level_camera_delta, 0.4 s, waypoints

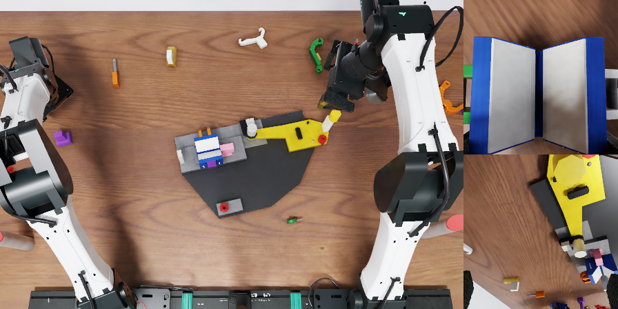R 202 727 400, -35 93 9, -23 0 -97, 94. L -460 880 438, -37 90 25, 61 3 79, 64. Camera 908, 0 95 32, 100 0 0

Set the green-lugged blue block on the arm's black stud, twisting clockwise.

R561502504499516499501 L544446508505507493459
